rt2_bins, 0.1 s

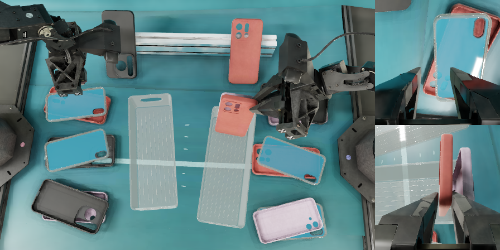R 69 -147 169, -2 73 -68, 98 -12 -16, 11. L 153 238 102, -1 1 -100, -99 -14 1, 28. Camera -158 -31 790, 28 3 -96, 4 -100 -2

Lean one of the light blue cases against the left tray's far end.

0 129 128 127 128 128 128 255 128 128 128 127 128 128 149
